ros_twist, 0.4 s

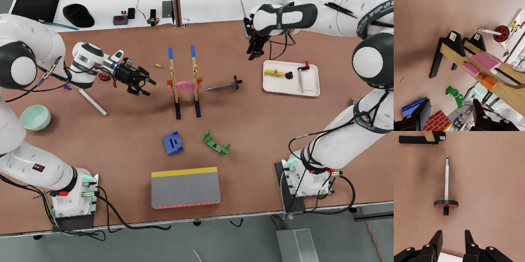R 504 -328 213, 4 19 -98, 100 6 5, 36. L 394 158 151, -32 -82 -47, 38 -57 73, 62. Camera -264 -18 1050, 42 -2 -91, -8 -100 -1

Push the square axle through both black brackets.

right_twist: {linear: {x: -0.017, y: 0.005, z: -0.084}, angular: {x: 0.21, y: 0.15, z: -0.05}}
right_gripper: {position: 0.036}
left_twist: {linear: {x: 0.000, y: 0.000, z: 0.000}, angular: {x: 0.00, y: 0.00, z: 0.00}}
left_gripper: {position: 0.062}
